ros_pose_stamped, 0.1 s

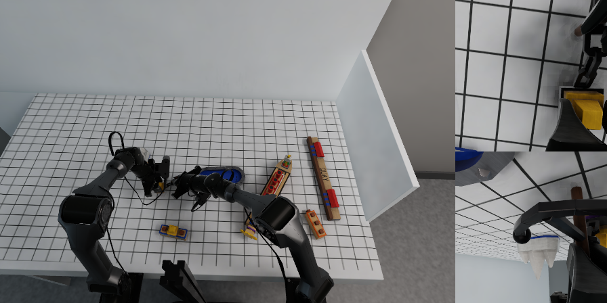R 358 156 66, 39 66 -64, -85 52 2, 9. L 348 226 41, 4 -24 -97, -99 -10 -1, 30. Camera -101 -35 988, 54 0 -84, 3 -100 2
right_pose: {position: {x: 0.3580, y: 0.1559, z: 0.0664}, orientation: {x: -0.440, y: 0.792, z: 0.216, w: 0.363}}
right_gripper: {position: 0.0086}
left_pose: {position: {x: 0.3483, y: 0.2265, z: 0.0414}, orientation: {x: 0.736, y: -0.665, z: 0.096, w: 0.079}}
left_gripper: {position: 0.0302}

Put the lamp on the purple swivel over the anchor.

right_pose: {position: {x: 0.3586, y: 0.1557, z: 0.0677}, orientation: {x: -0.438, y: 0.793, z: 0.220, w: 0.362}}
right_gripper: {position: 0.0000}
left_pose: {position: {x: 0.3487, y: 0.2266, z: 0.0455}, orientation: {x: 0.733, y: -0.668, z: 0.096, w: 0.079}}
left_gripper: {position: 0.0187}
